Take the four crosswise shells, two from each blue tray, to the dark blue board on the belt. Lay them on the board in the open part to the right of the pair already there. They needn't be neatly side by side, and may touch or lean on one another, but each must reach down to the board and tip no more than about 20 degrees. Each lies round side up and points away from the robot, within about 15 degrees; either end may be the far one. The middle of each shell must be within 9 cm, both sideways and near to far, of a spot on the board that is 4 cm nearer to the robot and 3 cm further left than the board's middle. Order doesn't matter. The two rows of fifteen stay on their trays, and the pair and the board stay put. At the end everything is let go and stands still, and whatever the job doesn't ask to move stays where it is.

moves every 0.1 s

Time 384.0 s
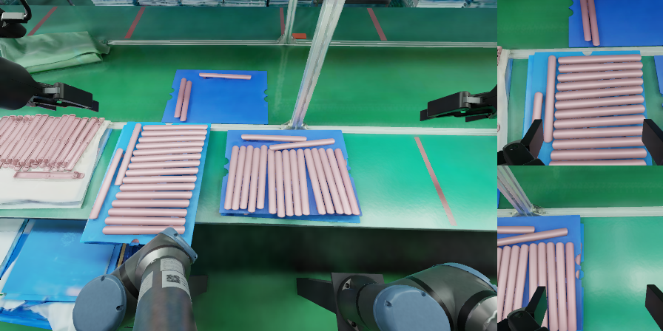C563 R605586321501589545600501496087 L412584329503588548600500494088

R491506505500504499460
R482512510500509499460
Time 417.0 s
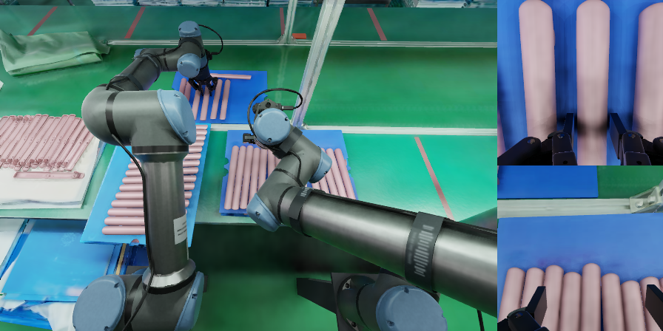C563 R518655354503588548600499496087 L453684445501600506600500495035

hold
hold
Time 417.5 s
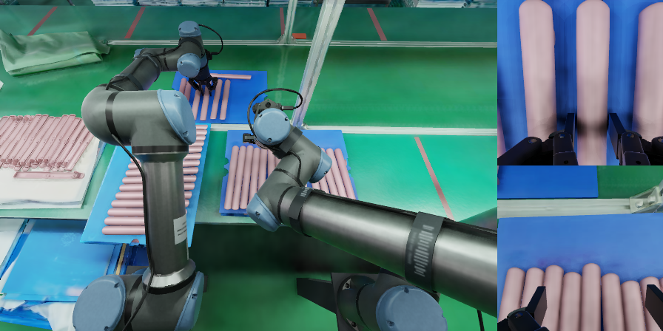C563 R518655354503588548600499496087 L453682445501600506600500495033

L500456498500500501540
L500441497500500501540
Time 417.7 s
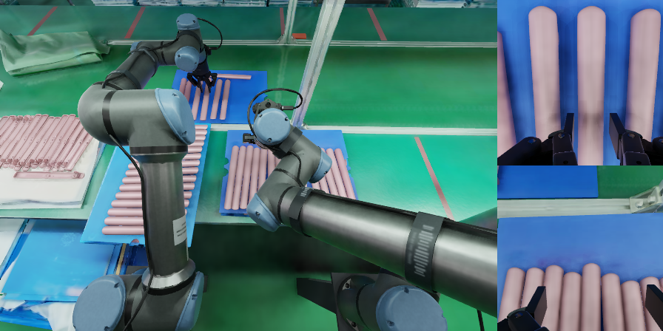C563 R518655354503588548600499496087 L453675445500600506600500495041

L499439480500500500540
L499445465501500500540
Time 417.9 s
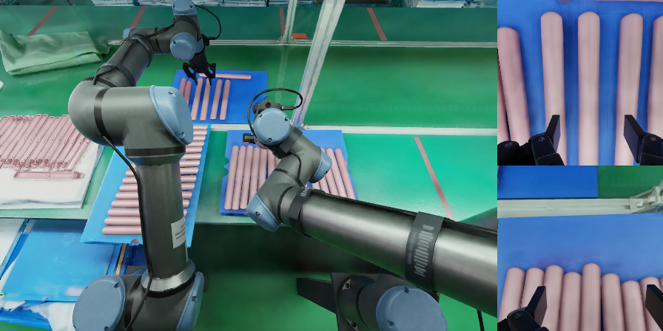C563 R518655354503588548600499496087 L453666443500600505600500495060

L498464444501500500528
L497477437501500500515
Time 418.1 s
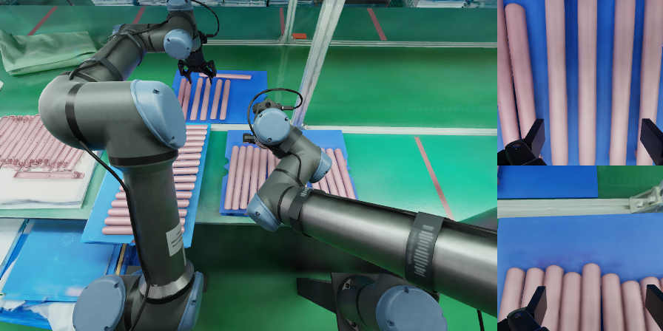C563 R518655354503588548600499496087 L453658431500600506600500495087

L498491446
L498493462
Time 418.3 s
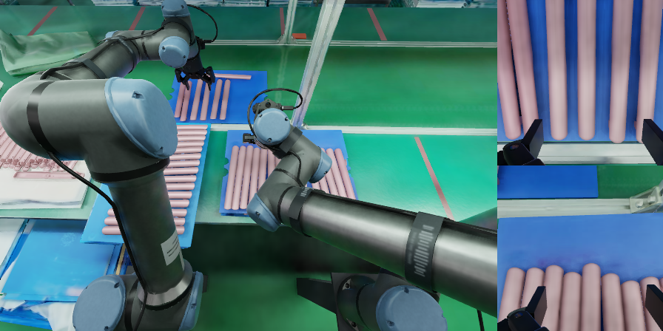C563 R518655354503588548600499496087 L453657422500600506600500495088

L499496484
L499498493
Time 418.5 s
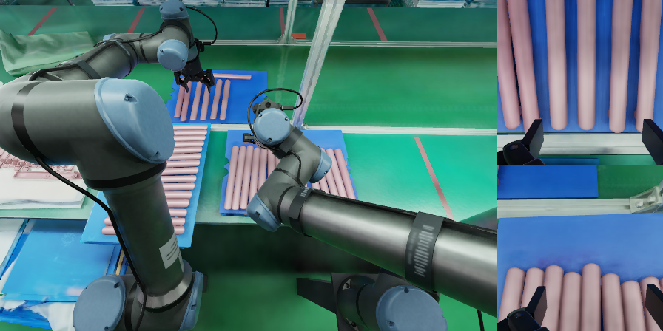C563 R518655354503588548600499496087 L453656418500600506600500495088

L499498501
hold
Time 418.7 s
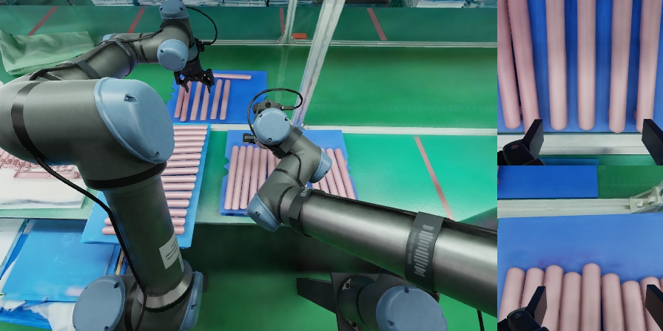C563 R518655354503588548600499496087 L452656418500600506600500495088

hold
hold
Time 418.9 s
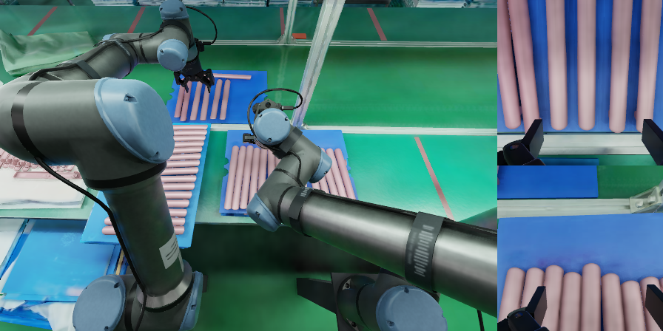C563 R518655354503588548600499496087 L452656418500600506600500495088

hold
hold
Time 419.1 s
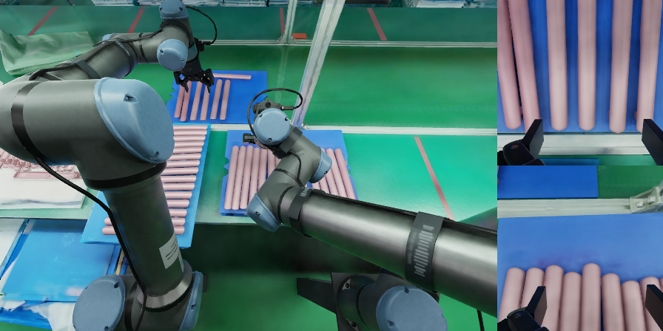C563 R518655354503588548600499496087 L452656418500600506600500495088

hold
hold
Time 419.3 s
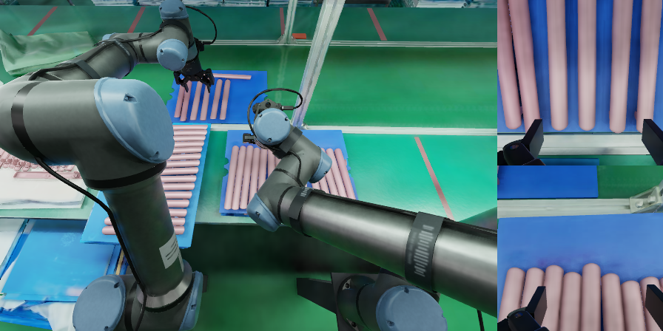C563 R518655354503588548600499496087 L452656418500600506600500495088

hold
hold
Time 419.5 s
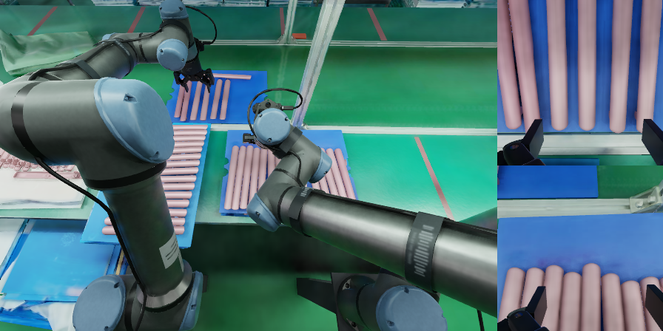C563 R518655354503588548600499496087 L452656418500600506600500495088

hold
hold
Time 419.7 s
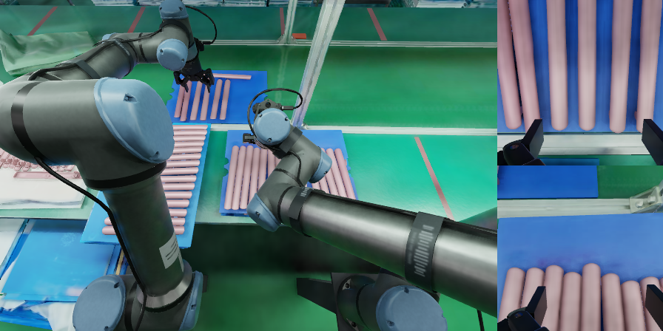C563 R518655354503588548600499496087 L452656418500600506600500495088

done
